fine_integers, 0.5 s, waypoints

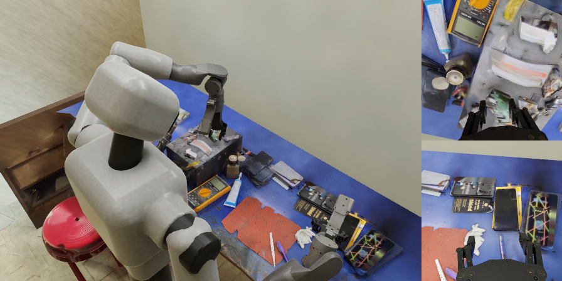R 464 -329 169, 77 22 -60, 26 -96 -1, 72. L 486 226 182, 0 0 -100, -46 89 1, 36. Camera -199 -504 1054, 50 55 -67, 74 -67 0
46350,-32897,16950,-26770,-3511,-13400,7240,48581,22561,18235,7356,-30509,-74,3601

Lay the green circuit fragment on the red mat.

46350,-32897,16950,-26770,-3511,-13400,7240,48046,19716,19123,8139,-30367,-28,2880
